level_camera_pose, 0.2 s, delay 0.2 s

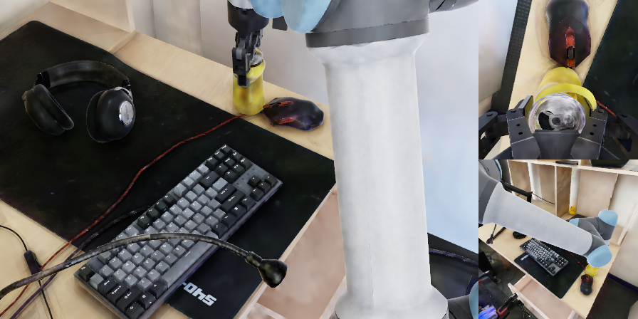R 17 761 963, 0 100 0, -26 0 -97, 60. Camera 852, 0 72 69, 100 0 0
R504690491500600500474500403060

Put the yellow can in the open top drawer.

R504688491
